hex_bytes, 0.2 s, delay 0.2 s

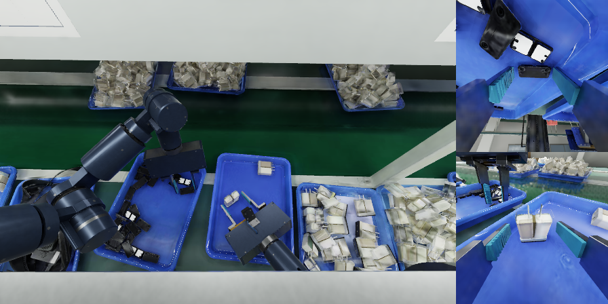R 16 650 181, -50 42 75, 83 -1 56, 67. L -141 669 235, 8 93 -36, 98 -1 21, 54. Base. Head 0 62. Camera 695, -1 88 48, 100 1 0

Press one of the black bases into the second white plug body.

9278E77537C374C85749A8008008008008008006EA800800800800800
